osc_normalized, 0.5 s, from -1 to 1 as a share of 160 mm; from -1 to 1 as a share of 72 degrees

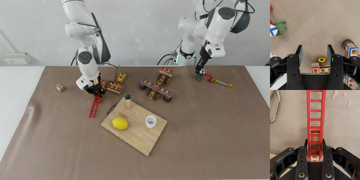R 462 -278 44, -4 0 -100, -10 -99 0, 32. L 400 342 220, 0 0 -100, 77 -64 0, 49. Camera 1043 -50 897, -59 1 -81, 1 100 1

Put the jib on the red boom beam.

[-0.001, -0.002, -0.039, 0.000, 0.000, 0.000, 1.00, 0.000, 0.000, 0.000, 0.000, 0.000, 0.000, -0.13]
